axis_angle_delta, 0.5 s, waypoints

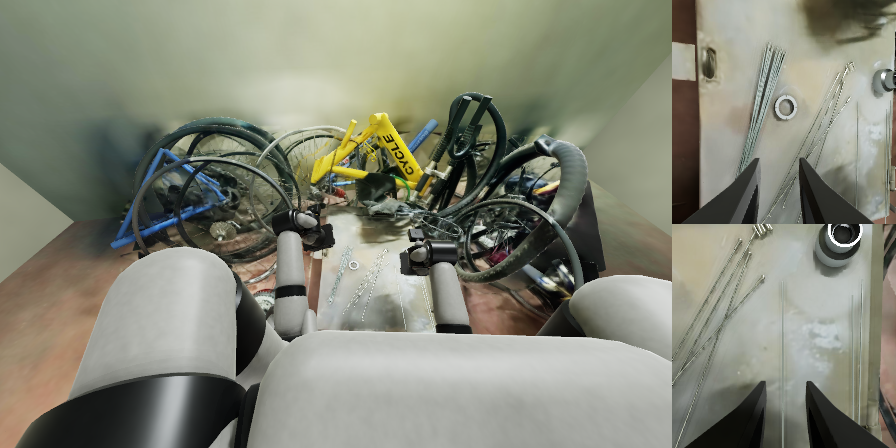R 467 -177 404, 43 -1 -90, -2 -100 0, 24. L 520 95 460, 43 -38 -82, 0 -91 42, 23. Base. Camera 66 64 1026, 69 1 -72, 3 -100 0

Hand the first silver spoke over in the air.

right position: -0.2 0.2 -10.2; rotation: 0.92 -0.21 -0.32 0.2; gripper: 2.4
left position: 0.0 -0.1 -9.2; rotation: -0.67 0.66 -0.34 0.1; gripper: 2.4
base: 0.0 0.0 0.0
